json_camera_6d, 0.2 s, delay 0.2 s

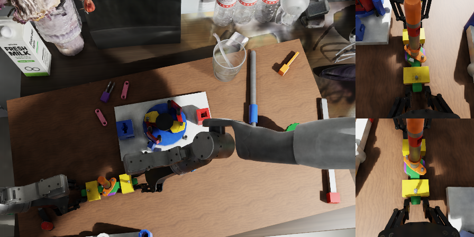R -99 155 960, -69 38 62, -24 -92 30, 24. L -239 187 950, 69 7 72, 23 92 -31, 25. Camera 1042, 0 -32 -95
{"right": {"position": [-0.099, 0.155, 0.960], "rotation": [-0.683, -0.057, -0.728, -0.244, -0.922, 0.301], "gripper": 0.024}, "left": {"position": [-0.239, 0.187, 0.950], "rotation": [0.689, -0.378, -0.618, 0.229, 0.923, -0.309], "gripper": 0.025}}

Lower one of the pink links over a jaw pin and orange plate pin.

{"right": {"position": [-0.089, 0.144, 0.935], "rotation": [-0.685, -0.059, -0.726, -0.243, -0.921, 0.304], "gripper": 0.057}, "left": {"position": [-0.256, 0.183, 0.931], "rotation": [0.716, -0.345, -0.607, 0.201, 0.935, -0.294], "gripper": 0.025}}
